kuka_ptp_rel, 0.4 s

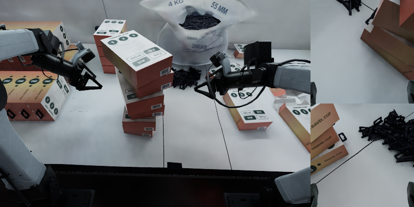R joints 6 88 58 -16 -41 -27, 378 -164 164, 46 70 -55, 79 -60 -12, 98. L joints 11 104 83 -59 46 59, 385 256 155, 25 -69 -68, -83 -51 22, 98. Camera -77 21 552, 66 0 -75, 2 -100 2

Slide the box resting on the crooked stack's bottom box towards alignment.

R: PTP_REL {A1 5.00, A2 3.02, A3 -10.85, A4 17.27, A5 -10.75, A6 -5.40}
L: PTP_REL {A1 -0.69, A2 7.40, A3 -4.05, A4 6.16, A5 13.18, A6 14.95}
